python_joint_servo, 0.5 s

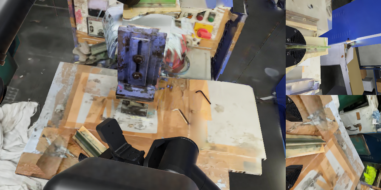R joints -27 -19 52 -124 -56 65 -30, 370 138 50, 47 61 -64, 79 -61 -1, 89. L joints -85 26 -42 -59 20 34 -78, 650 76 399, 21 -85 -49, -98 -16 -14, 6. Camera -6 -10 841, 60 3 -80, 15 -99 7
right.servo_j([-0.479, -0.337, 0.901, -2.160, -0.973, 1.142, -0.529])
right.gripper.move(0.089)
left.servo_j([-1.487, 0.447, -0.734, -1.036, 0.344, 0.592, -1.360])
left.gripper.move(0.006)

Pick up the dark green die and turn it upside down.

right.servo_j([-0.498, -0.352, 0.925, -2.148, -0.996, 1.120, -0.548])
left.servo_j([-1.463, 0.389, -0.772, -0.927, 0.326, 0.622, -1.381])
left.gripper.move(0.000)
